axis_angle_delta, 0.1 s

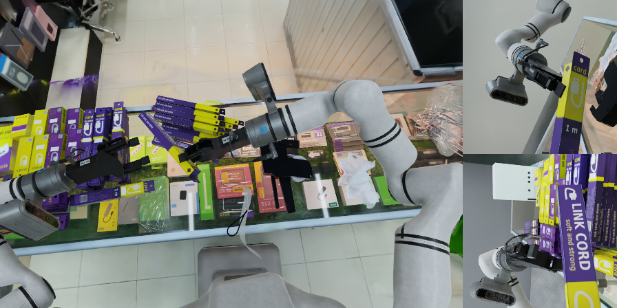R 343 103 214, -14 92 -35, 9 -34 -94, 24. L 370 211 205, 30 -95 -8, -36 -4 -93, 57. Camera 195 27 660, 32 -3 -95, -9 -100 0

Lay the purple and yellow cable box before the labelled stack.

right position: 0.1 -0.1 0.0; rotation: 0.51 0.75 -0.42 6.5; gripper: 1.3
left position: 0.1 -0.5 -0.1; rotation: -0.61 0.10 -0.79 0.2; gripper: 5.6
